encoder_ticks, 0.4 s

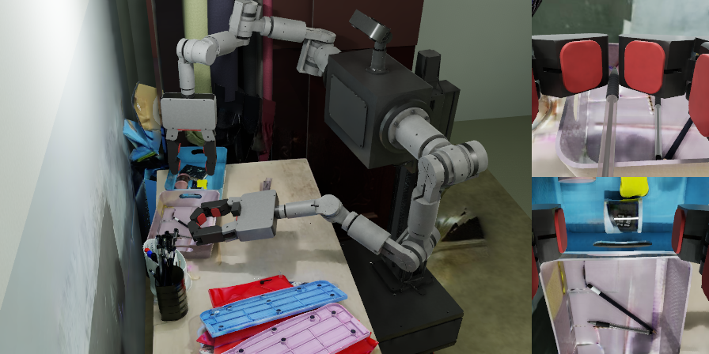R joints 14 85 0 -46 -81 -100 -26, 524 -284 126, 0 0 -100, -92 38 0, 106. L joints -83 -98 151 -100 61 42 -54, 615 -6 111, 87 -43 -24, -44 -90 1, 1. Camera 874 1408 1261, -29 -77 -56, -94 35 0
2209,3016,2048,1529,1126,906,1748,106,1104,931,3763,911,2747,2530,1428,1

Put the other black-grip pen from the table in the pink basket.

2209,3016,2048,1529,1126,906,1748,106,900,874,3835,1041,2493,2562,1513,0
